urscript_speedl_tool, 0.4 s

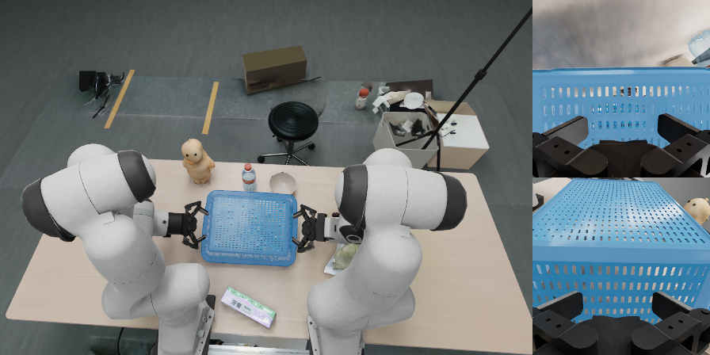R 76 1037 448, -89 40 23, 10 -32 94, 85. L -210 1028 454, 90 41 13, 1 -33 95, 85. Camera 1143, -1 84 54, 100 1 0

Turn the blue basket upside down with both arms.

speedl(in_tool([-0.057, -0.023, 0.025, 0.19, -0.02, 0.41]), a=5) # right
rq_move(0) # right
speedl(in_tool([0.056, -0.023, 0.026, 0.19, 0.01, -0.41]), a=5) # left
rq_move(0) # left
